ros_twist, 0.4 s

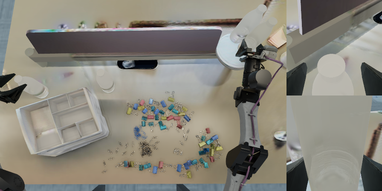R 744 -473 220, 97 -16 20, -16 -99 0, 59. L 577 501 212, 76 -65 0, -65 -76 -1, 66. Camera 316 -3 1002, 24 -1 -97, 0 -100 1

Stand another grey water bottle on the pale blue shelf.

right_twist: {linear: {x: 0.000, y: 0.002, z: 0.000}, angular: {x: 0.00, y: 0.00, z: 0.00}}
right_gripper: {position: 0.041}
left_twist: {linear: {x: 0.001, y: 0.001, z: -0.001}, angular: {x: 0.00, y: 0.00, z: 0.00}}
left_gripper: {position: 0.066}
